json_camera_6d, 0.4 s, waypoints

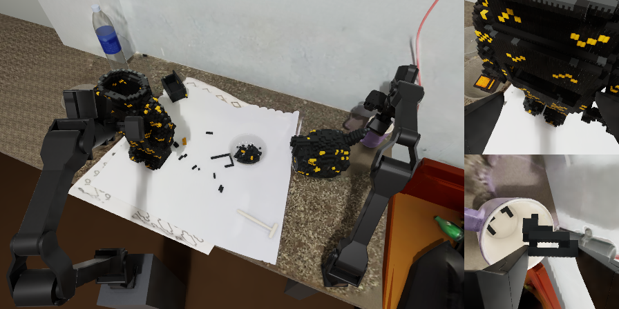R 570 -143 960, 38 13 92, 57 -81 -12, 39. L -325 -86 743, -2 -28 96, 100 0 3, 86. Camera 861, 1 -56 -83
{"right": {"position": [0.570, -0.143, 0.960], "rotation": [-0.730, -0.568, 0.380, 0.570, -0.813, -0.120], "gripper": 0.039}, "left": {"position": [-0.325, -0.086, 0.743], "rotation": [0.007, -0.959, -0.282, 1.000, 0.000, 0.025], "gripper": 0.086}}

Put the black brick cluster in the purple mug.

{"right": {"position": [0.571, -0.136, 0.973], "rotation": [-0.730, -0.571, 0.375, 0.581, -0.808, -0.098], "gripper": 0.031}, "left": {"position": [-0.325, -0.086, 0.743], "rotation": [0.006, -0.959, -0.284, 1.000, -0.001, 0.025], "gripper": 0.086}}
